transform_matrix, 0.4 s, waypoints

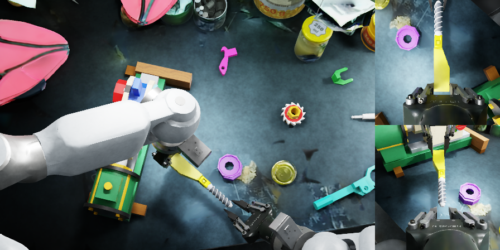R 263 -110 46, 58 41 -70, 57 -82 -1, 25. L 399 -7 71, 0 0 -100, -56 83 0, 32. Camera 91 33 1278, 30 -7 -95, -23 -97 0
right matrix: 0.582 0.568 0.582 0.263 0.392 -0.823 0.410 -0.110 0.712 -0.010 -0.702 0.046; gripper: 0.025
left matrix: -0.827 -0.563 0.003 0.399 -0.563 0.827 0.002 -0.007 -0.004 0.000 -1.000 0.071; gripper: 0.032

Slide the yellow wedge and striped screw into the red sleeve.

right matrix: 0.582 0.568 0.582 0.263 0.392 -0.823 0.411 -0.110 0.712 -0.011 -0.702 0.046; gripper: 0.024
left matrix: -0.781 -0.625 -0.002 0.426 -0.625 0.781 0.002 0.024 0.000 0.003 -1.000 0.202; gripper: 0.000
